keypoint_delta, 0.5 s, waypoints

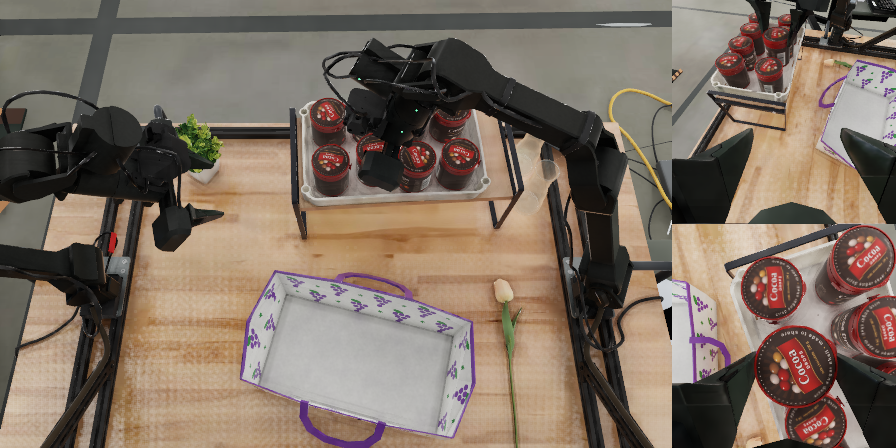R 55 780 476, -32 94 9, 27 0 96, 65. L -195 719 377, 73 65 20, 27 0 -96, 81. Camera 1025, -1 91 41, 100 1 0

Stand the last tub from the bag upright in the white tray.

R500531501495500487504500515 L500500500501500496499500504
